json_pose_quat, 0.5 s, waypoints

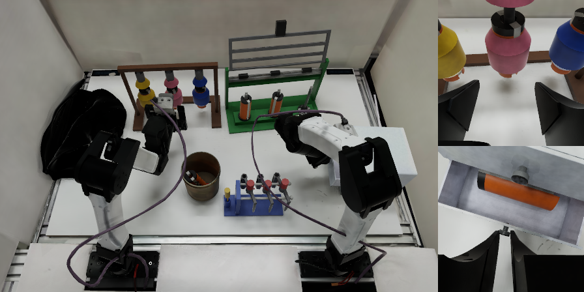R 302 -310 94, 18 -79 -58, -97 -24 3, 14. L 487 194 105, 99 -7 -8, -7 -100 1, 73. Camera -178 14 954, 52 1 -85, 0 -100 -2
{"right": {"position": [0.302, -0.310, 0.094], "rotation": [0.291, 0.704, -0.543, 0.352], "gripper": 0.014}, "left": {"position": [0.487, 0.194, 0.105], "rotation": [0.026, 0.736, -0.021, 0.677], "gripper": 0.073}}

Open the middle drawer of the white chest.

{"right": {"position": [0.303, -0.247, 0.092], "rotation": [0.231, 0.749, -0.538, 0.309], "gripper": 0.010}}
